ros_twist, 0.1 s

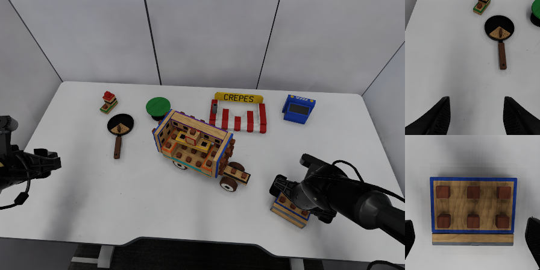R 252 -238 77, 22 -11 -97, -46 -89 0, 98. L 237 347 251, 63 11 -77, 17 -99 -1, 46. Camera 20 -8 695, 56 4 -83, 7 -100 0

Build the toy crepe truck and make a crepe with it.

right_twist: {linear: {x: 0.000, y: -0.007, z: -0.026}, angular: {x: 0.00, y: 0.00, z: -0.04}}
right_gripper: {position: 0.099}
left_twist: {linear: {x: 0.001, y: 0.001, z: 0.003}, angular: {x: 0.00, y: 0.00, z: 0.00}}
left_gripper: {position: 0.048}
